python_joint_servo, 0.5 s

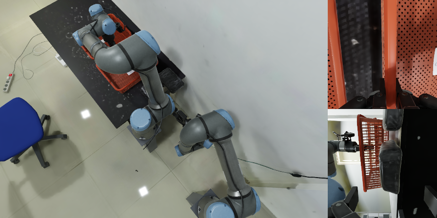R joints -18 -157 -115 92 114 89, 216 273 751, -10 99 0, 0 0 -100, 88. L joints -4 -109 -97 -79 89 85, 171 815 830, 1 -26 -97, 0 -97 26, 12. Camera -105 -21 1969, 22 26 -94, 77 -64 0
right.servo_j([-0.322, -2.748, -2.009, 1.614, 1.995, 1.546])
right.gripper.move(0.088)
left.servo_j([-0.069, -1.909, -1.687, -1.376, 1.551, 1.489])
left.gripper.move(0.012)

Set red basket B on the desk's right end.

right.servo_j([-0.280, -2.776, -1.904, 1.539, 1.952, 1.554])
left.servo_j([-0.069, -1.947, -1.727, -1.299, 1.551, 1.489])
left.gripper.move(0.000)
